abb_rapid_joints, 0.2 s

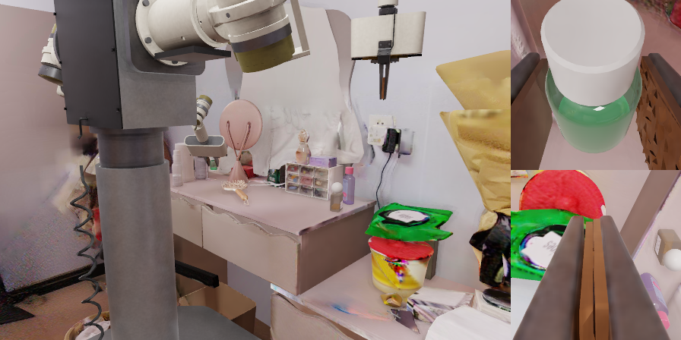R joints 26 34 -108 -72 -101 35, 435 -380 345, 9 2 -100, -34 94 -1, 0. L joints 22 52 -106 159 -98 74, 537 367 83, 62 46 -63, 59 -81 -1, 29. Camera -362 -719 322, 72 67 -19, 68 -73 0
T_ROB_R: MoveAbsJ [26.0,34.3,-108.2,-72.4,-101.3,34.8], vmax, fine, tool0;
T_ROB_R: g_MoveTo 0.0;
T_ROB_L: MoveAbsJ [21.8,52.4,-106.2,158.9,-97.6,74.0], vmax, fine, tool0;
T_ROB_L: g_MoveTo 29.0;

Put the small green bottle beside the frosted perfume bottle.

T_ROB_L: MoveAbsJ [21.8,53.0,-106.7,159.1,-97.9,74.1], vmax, fine, tool0;
T_ROB_L: g_MoveTo 0.0;
